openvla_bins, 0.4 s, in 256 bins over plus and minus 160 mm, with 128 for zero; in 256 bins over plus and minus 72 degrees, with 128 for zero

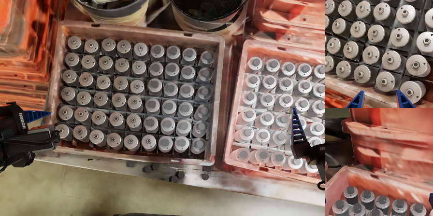R 316 3 803, -18 -88 43, 98 -20 2, 101. L -239 30 836, 48 -27 83, 20 96 20, 29. Camera 1020, 0 -18 -98

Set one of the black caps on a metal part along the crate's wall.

128 128 128 128 128 128 255 141 140 132 129 121 150 74
